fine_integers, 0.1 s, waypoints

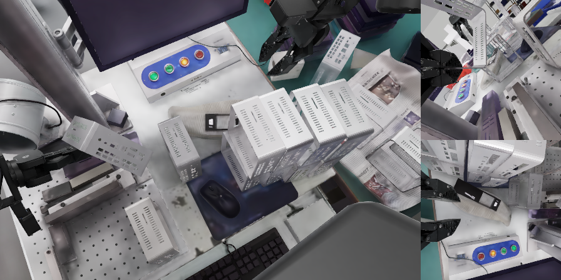R 478 -283 204, 14 39 -91, 99 -8 12, 35. L 500 146 165, 8 -92 -39, 68 34 -65, 3. Camera 157 50 811, 33 -19 -93, -49 -87 0
47770,-28340,20401,-21022,-19950,-5642,3492,49995,14643,16453,7872,21473,-13688,310

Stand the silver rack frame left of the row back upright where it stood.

48590,-22207,18352,-20544,-19641,-5426,3371,50953,12109,17015,11308,20443,-12785,0
